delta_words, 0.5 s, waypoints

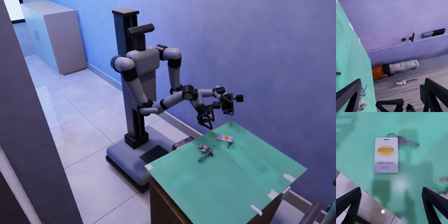R 245 806 1065, 58 79 -18, -30 0 -96, 76. L 369 758 1150, 14 -14 -98, -19 -98 11, 78. Base. Camera 907, 0 56 83, 100 0 0

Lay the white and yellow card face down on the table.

R right 0 open 1 L down 4 tipaway 0 open 1 B500500500
